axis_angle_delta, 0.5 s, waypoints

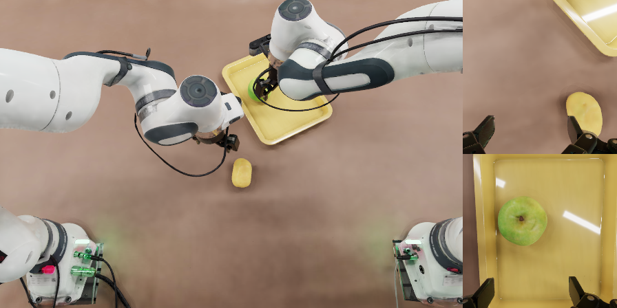R 450 -105 118, 2 -1 -100, 48 -88 2, 84. L 276 87 112, 6 -3 -100, -29 -96 1, 84. Camera -94 17 1029, 35 2 -94, 0 -100 -2

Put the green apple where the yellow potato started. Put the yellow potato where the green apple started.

right position: -8.4 -1.9 0.7; rotation: 0.10 0.10 -0.99 8.9
left position: 5.3 4.2 1.0; rotation: -0.16 -0.12 -0.98 6.9; gripper: 8.4
